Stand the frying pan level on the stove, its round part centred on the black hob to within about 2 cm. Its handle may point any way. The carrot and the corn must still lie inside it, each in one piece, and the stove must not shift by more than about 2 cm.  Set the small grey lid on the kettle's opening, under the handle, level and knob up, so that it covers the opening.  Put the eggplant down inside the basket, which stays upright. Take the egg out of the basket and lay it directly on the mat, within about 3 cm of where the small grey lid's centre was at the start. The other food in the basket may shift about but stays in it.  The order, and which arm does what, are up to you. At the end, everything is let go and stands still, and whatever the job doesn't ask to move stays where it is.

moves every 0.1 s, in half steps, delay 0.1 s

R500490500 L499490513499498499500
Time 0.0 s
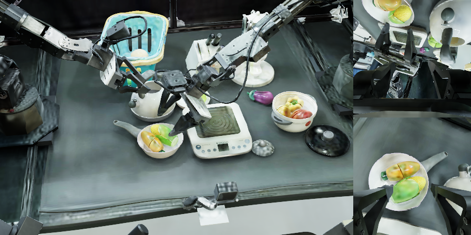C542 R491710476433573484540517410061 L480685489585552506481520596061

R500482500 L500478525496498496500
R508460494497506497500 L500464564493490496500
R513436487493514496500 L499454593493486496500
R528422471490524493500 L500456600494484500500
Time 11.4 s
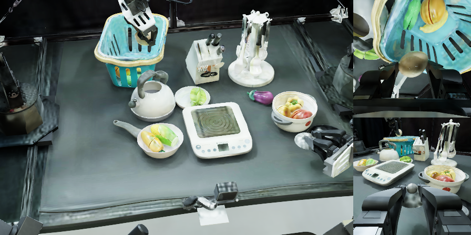C542 R579702459433511574426497433017 L482684538531591526456489589046

R560480533 L578466400499530501500
R533490521 L582478401497530503500
R514496511 L585490401496530504500
R507500504 L588500404497530503500
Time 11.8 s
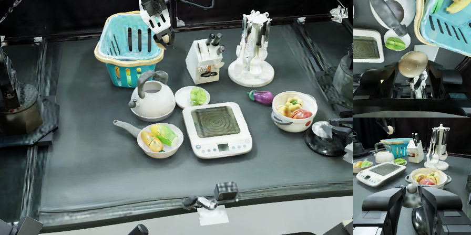C542 R588698464432511573427497432017 L496676520536591519473491596046

R504502501 L593504404497530503500
R504502501 L593514407499532504500
R504502501 L593520407499532504500
R504502501 L596526409499532501500
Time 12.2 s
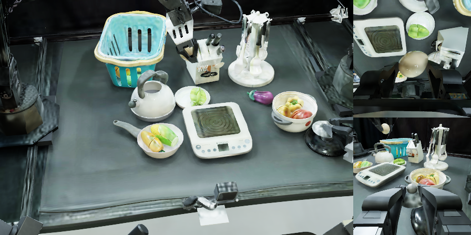C542 R588698464432511573427497432017 L512675504539591511491492599046

R504502501 L599532412499530501500
R504502499 L599540415497530503500
R504500499 L596546418499530504500
L596554421499526501500
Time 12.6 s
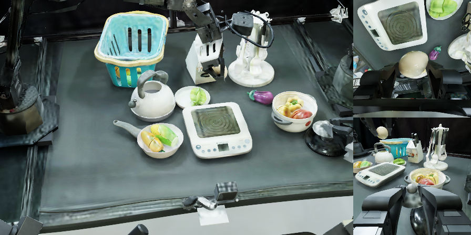C542 R589698464432511573427497432017 L530680489540592503509493599046

L595558425499524501500
L591568429499516501500
L588572435500508500500
L580584444
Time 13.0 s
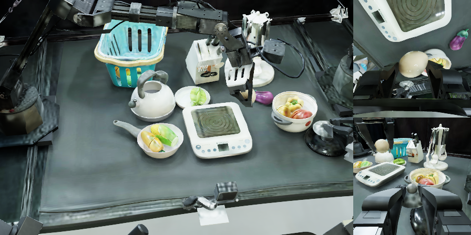C542 R589698464432511573427497432017 L547690477540592497520494598046

L570590451
L549584467
L532576478
L515550490
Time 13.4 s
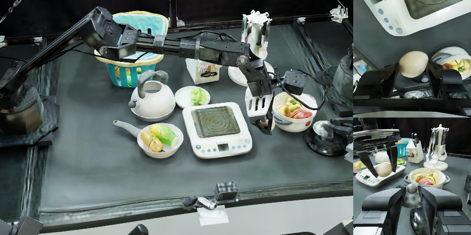C542 R589698464432511572427497432017 L558706470539592497522494597046

L507532493
L503514494
L500508494
L497506494
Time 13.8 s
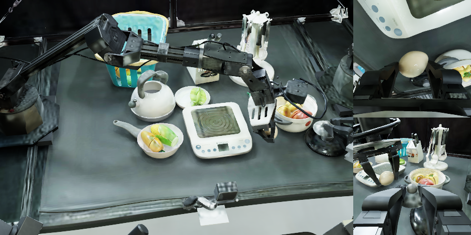C542 R589698464432511573427497432017 L560710470540592497521494597046

L497504494
L497506494
L496506493
L497506497
L497506494
L497506497
L497504494
L497504494
L497504494
L497504494
L499504496
L499502496
L496502496
L499502496
L496502496
L496502496
L497500497
L499500496
L499502496
L496500496
L496500496
L499500496
L497508494
L496510493
L494528492500502503500
L491538492
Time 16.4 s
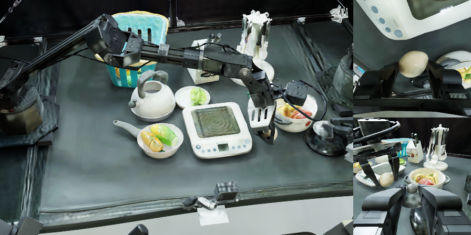C542 R589698464432511573427497432017 L560712469540592497522494597046

L490542493
L491542492
L494536494
L494530494
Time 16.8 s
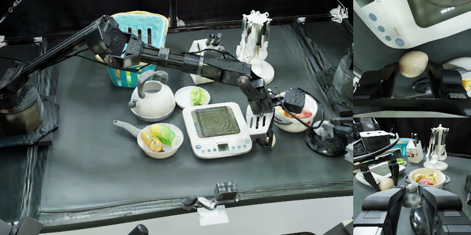C542 R589698464432511573427497432017 L559717469540592497522494597046

L496522496
L496518496
L494514497
L494512497
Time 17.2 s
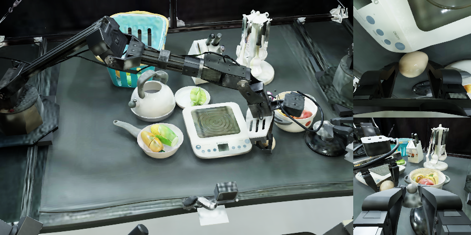C542 R589698464432511573427497432017 L559719468540591497522494597046

L493516496501502504516
L493516496500502506516
L493512496501500504510
L497502497
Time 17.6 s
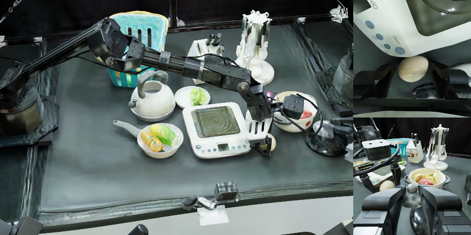C542 R589698464432511573427497432017 L558721468539592497522494597060

L499500496
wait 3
L499500496
L499490496
L497486497
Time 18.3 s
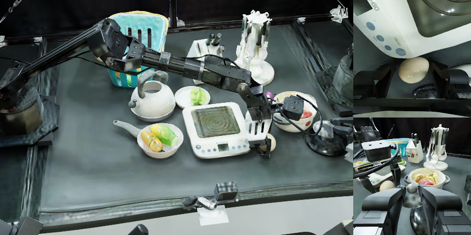C542 R589698464432511573427497432017 L558721468538592497522494597060

L492466500499502499500
L490442504500502497500
L488414521504510493500
L486394540505518489500
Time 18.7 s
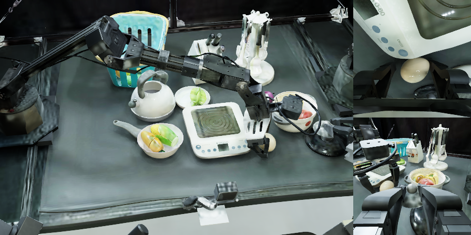C542 R589698464432511573427497432017 L556719468537593497524494597060

R486496503 L488402572508526486495
R470492508 L492418609510528484495
R437484517500506500500 L496444636510528484494
R409476528500512500500 L499458644510528484500
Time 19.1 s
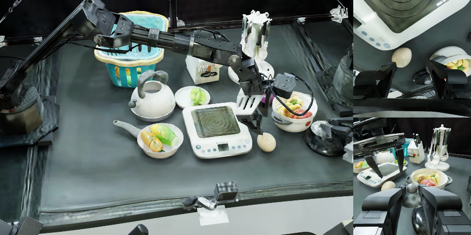C542 R586698464432511572427497431017 L554707478542591495541486590055

R390474536499516499500 L498464640508526486495
R385476539500518500500 L498464634507522487500
R385484536499518501500 L499466624504514490495
R385488533496520501500 L500472617503506491500
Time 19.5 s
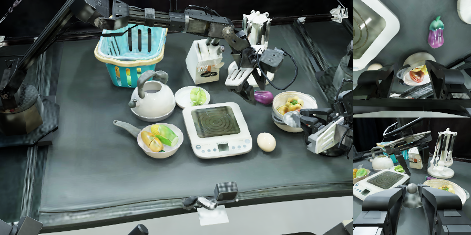C542 R568694470439511578421498439017 L554704501546588493555478580050

R383498534497516500500 L510484588498500493500
R383506534499514501500 L516504558
R383514534499508501500 L515522525
R385520536 L513522507
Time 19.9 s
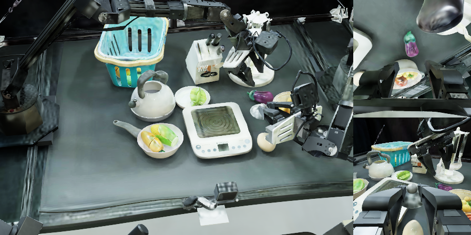C542 R549694476447512584415497447017 L556702515549587493555475580047

R387530536 L509512503
R389536537 L504504504
R409544537 L501502504
R426548537 L503500503
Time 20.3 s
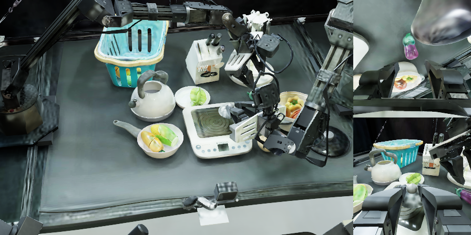C542 R530699483448512584415497448017 L557704516549587492555476580047

R451546530 L500502503
R466542526
R478532520
R483524514
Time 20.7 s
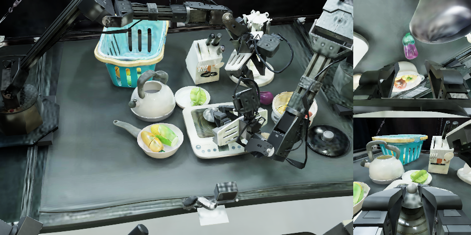C542 R523707488448512584415498447017 L557704516549587492555476580047

R487516513
R489512509 L500502503
R490506507
R493504504
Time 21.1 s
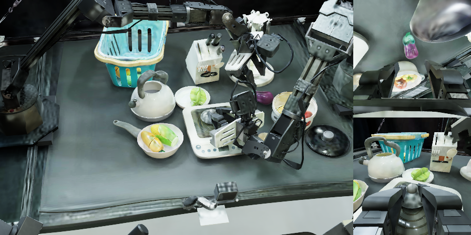C542 R521709489447512584415498447017 L557704516549587492555476580047

R494506506499502501514
R494504506499502501512
R496502504499502501508
R497500503
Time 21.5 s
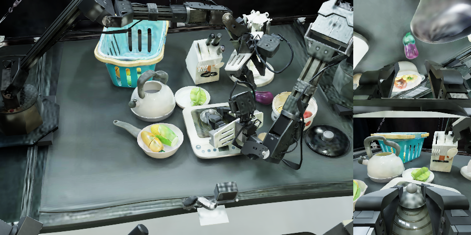C542 R521710490447512584415498447027 L557704516549587492555476580047

hold
R497500503
hold
R499502504
hold
R499502501
R499504501
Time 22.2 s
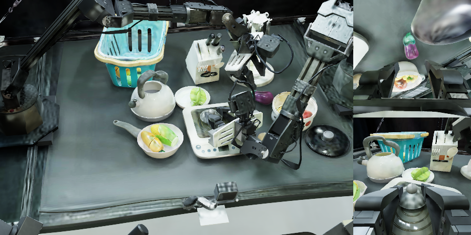C542 R521710490448512584415497448028 L557704515549587492555476580047

R497506503 L500498503
R497504503
R497502503
R497502503
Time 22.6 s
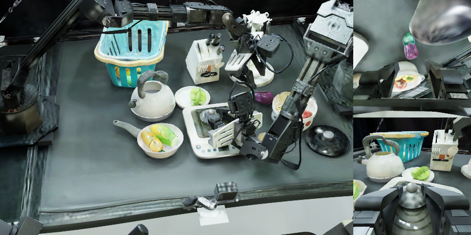C542 R521711490448512584415497448028 L557704516549587492555476580047

R496502501
R497502503
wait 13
L504506499
L507512501
L516528501
L523538500
L527548498
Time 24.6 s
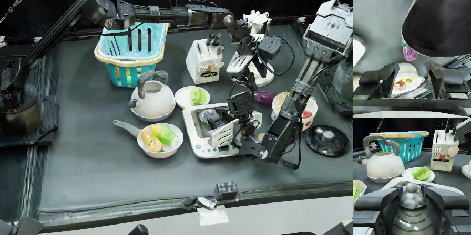C542 R520711490448512584415497448028 L558707516549587492555476580047

L530548495
L530548492
L528546491
L524540490
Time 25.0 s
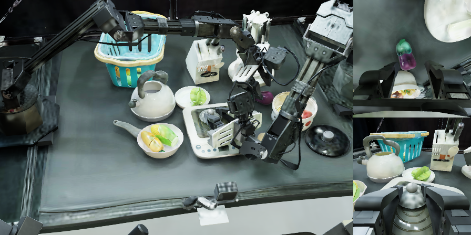C542 R520711490448512584415497448028 L563716517550587492555476580047

L521536487
L514522486
L510512484
L507502484
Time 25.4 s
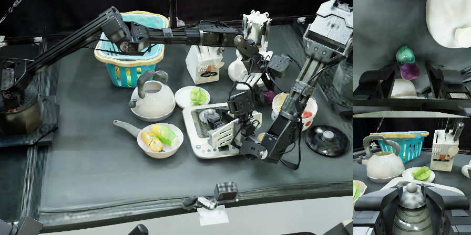C542 R520711490448512584415497448028 L566721517549587493555476580047

L504502484
R500500500501500499494 L501502484501502501494
R500502500500500500494 L501502484501502501494
R500502500500500500488 L501502484500502500488
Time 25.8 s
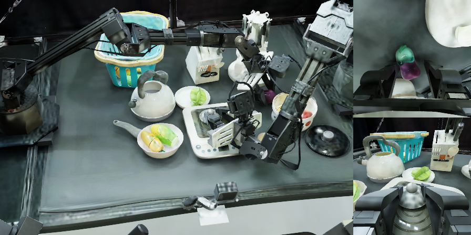C542 R520710490448512584415497448026 L566721517550587493555475580044

R500502500500500500488 L501502484500502500488
R500502500501500499489 L501500484500500500488
R500504500500500500490 L501502487500502500488
R501504499500500500494 L500504486499502501494
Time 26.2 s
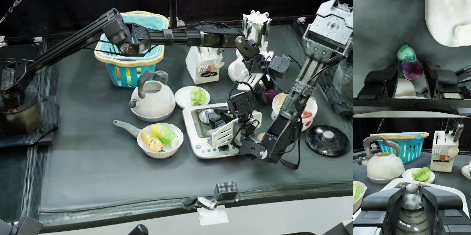C542 R520710490448511584415497448018 L567721517550586494554475580036

R501504501499500499494 L498502484499502501494
R500504500499500499494 L500502486500502500494
R500502500499500499504 L500502486500502500504
L497494486
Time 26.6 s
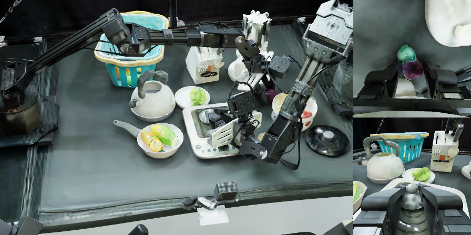C542 R520710490448511584415497448018 L567721517550586494554474580036

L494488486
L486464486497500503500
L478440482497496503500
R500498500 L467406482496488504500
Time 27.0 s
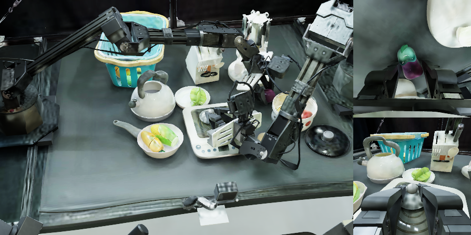C542 R520710490448511584415497448018 L565721517549587493554476581036

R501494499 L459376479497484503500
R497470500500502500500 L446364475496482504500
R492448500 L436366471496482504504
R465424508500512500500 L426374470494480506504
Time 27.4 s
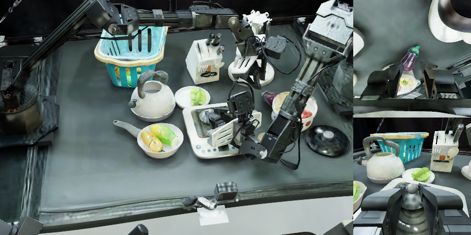C542 R520710491448512585415498448018 L558704516546589496545481587029

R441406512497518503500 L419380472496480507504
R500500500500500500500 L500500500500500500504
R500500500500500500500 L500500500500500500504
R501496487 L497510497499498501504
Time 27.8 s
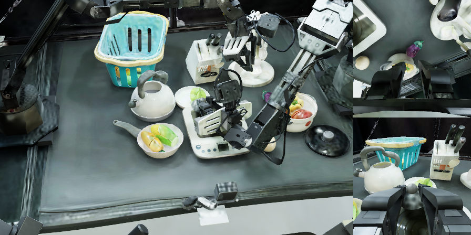C542 R515704494454512588411499454018 L551692514544590498539483591021

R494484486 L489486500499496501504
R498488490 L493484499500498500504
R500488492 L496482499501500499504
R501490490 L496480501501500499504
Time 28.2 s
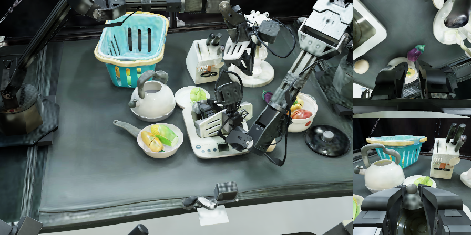C542 R515705493454513588411500453018 L550695514543590497538485591012

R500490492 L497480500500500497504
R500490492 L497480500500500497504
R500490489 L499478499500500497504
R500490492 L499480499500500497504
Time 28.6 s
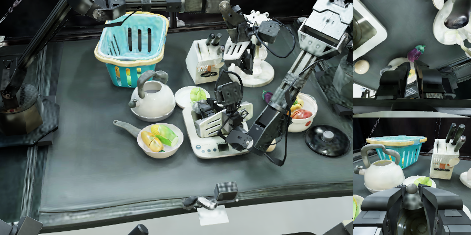C542 R515705493454513588411500454018 L550695514542591497538485591004

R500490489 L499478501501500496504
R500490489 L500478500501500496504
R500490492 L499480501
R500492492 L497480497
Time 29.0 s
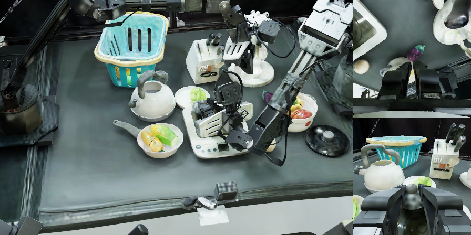C542 R515705493454513588411500454018 L550695514542591497538485591000

R498490490 L497480497
R500490492 L497480500
R500490492 L497480500
R498490490 L497480497
R500490492 L497480500
R500490492 L497480500
R500490492 L497480500
R500490492 L497480500
R500490492 L497480497
R500490492 L497480497
R494484492 L487468496500500497514
R489478492501500501500 L477456498500500497506
R472466495501504504500 L450432494
R456458502501508504500 L429414493500500500500
R444454509501510504500 L407410493501502504507
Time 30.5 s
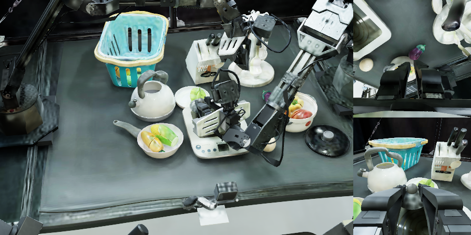C542 R513702493455512588411500455018 L545689513543590497538485591004

R436456508500510506500 L391420495502504507507
R434460508500510506500 L381436493502504510509
R431464505502510507500 L375450491502504513506
R436472508503508506500 L371464489500504514507
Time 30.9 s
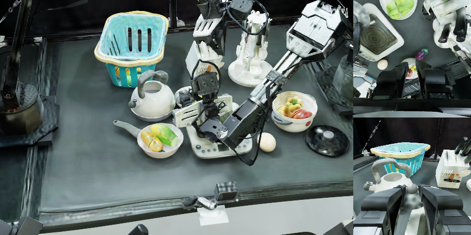C542 R502697495461511591408499461018 L528676511538592497540486591013

R442480514501508504500 L370472485500504514505
R455488518500504506500 L367486482502504516507
R465492519 L367494479502506516505
R478492514 L368502475502506516507
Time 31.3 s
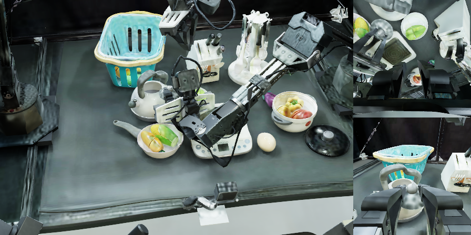C542 R493696498465510593406498465018 L506671509531595497543489590021

R483490506 L369508471502506516505
R490488499 L371516467502506516508
R491486494 L372524462500506517505
R494486494 L375530454500508517507
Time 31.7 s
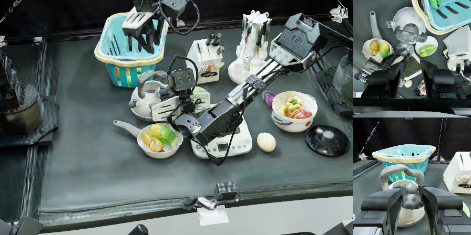C542 R491697500465510593406498465018 L484670505524597497545491589030

R496486496 L378538451500506520505
R496484496 L383544445500506520508
R496486496 L383552442500506520505
R496486496 L390560438500508520507
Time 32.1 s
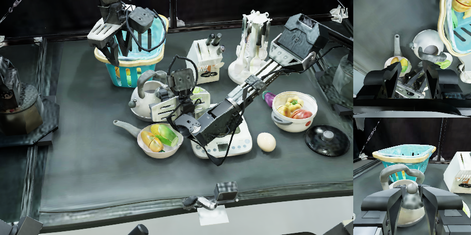C542 R491697500465510593406498465018 L464674497517599497548495588039

R496486496 L397566434502508518505
R496486496 L411574431502508518507
R496484496 L422576428502506516505
R496484496 L445568444502506513500
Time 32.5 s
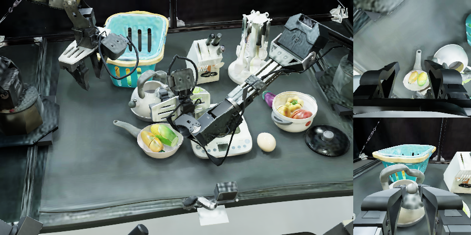C542 R491697500465510593406498465018 L448684485510599496550498587047

R496484496 L461554460502506510500
R496484496 L477536481503502508500
R496486496 L487524493503500508500
R497488497 L490518499503502508500
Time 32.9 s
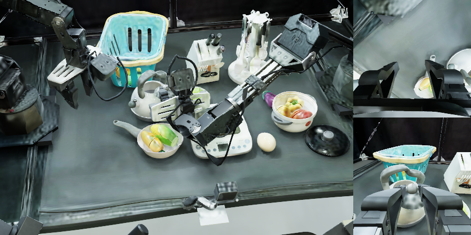C542 R491697500465510593406498465018 L443690478508600495552500586048

R497488497 L489516500503502508500
R499490499 L490516502503502508500
R499490499 L490516502503502508500
R499490499 L490516502503502508500
R500490497 L490516502503502508500
R497490497 L490516502503502508500
R500490497 L490516502504502507500
R500490497 L490516502503502508500
R499490499 L490516502503502508500
R500490497 L490516502503502508500
R500490497 L490516502503502508500
R500490497 L490516502503502508500
R500490497 L490516502503502508500
R500490497 L490516502503502508500
R500490497 L492514500503502506500
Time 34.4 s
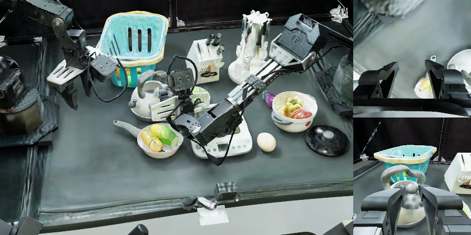C542 R491696500465510593406498465018 L442690478508600496552500586048

R500490497 L493512502503500506500
R500490497 L492512500503502506500
R499490499 L493512499502502507500
R499490499 L494510500503502506500
R500490497 L493510502503500506500
R500492497 L494510500
R500492497 L494510500
R497492500 L494510500
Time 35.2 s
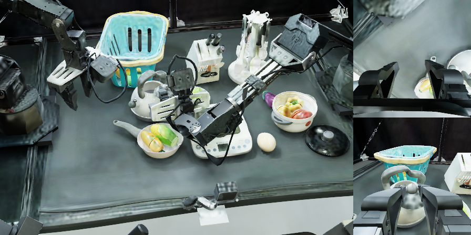C542 R490696500465510593406498465018 L442690478507600496552500586048

R496492501 L494510500
R493494507 L494510500501502504500
R489496511 L494510500
R485498516 L494510500
R485500519 L494510500502502507500
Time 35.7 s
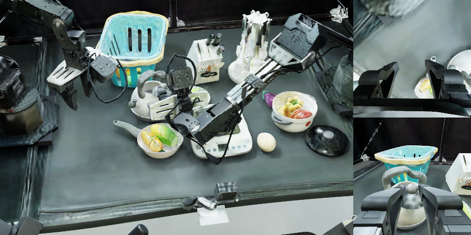C542 R489696501464510593407497464018 L442690478507600496552500586048

R485504519 L494510500
R483508517 L493510502503502506500
R483508517 L494510500
R486508517501502499500 L494510500
